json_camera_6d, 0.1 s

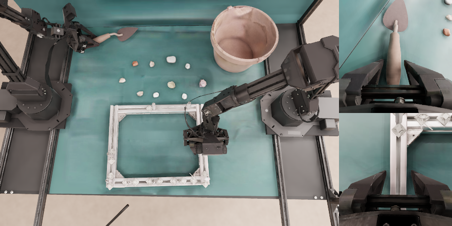R 122 144 871, 0 76 65, -100 1 -2, 48. L -314 -310 1014, 79 0 62, 39 78 -49, 39. Camera 895, 1 -31 -95
{"right": {"position": [0.122, 0.144, 0.871], "rotation": [0.025, 0.649, -0.760, -1.000, 0.013, -0.021], "gripper": 0.048}, "left": {"position": [-0.314, -0.310, 1.014], "rotation": [0.482, -0.628, -0.611, 0.388, 0.778, -0.494], "gripper": 0.039}}

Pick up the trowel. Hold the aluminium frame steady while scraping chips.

{"right": {"position": [0.123, 0.143, 0.873], "rotation": [0.021, 0.651, -0.759, -1.000, 0.012, -0.018], "gripper": 0.048}, "left": {"position": [-0.314, -0.308, 1.013], "rotation": [0.483, -0.628, -0.610, 0.387, 0.778, -0.495], "gripper": 0.039}}
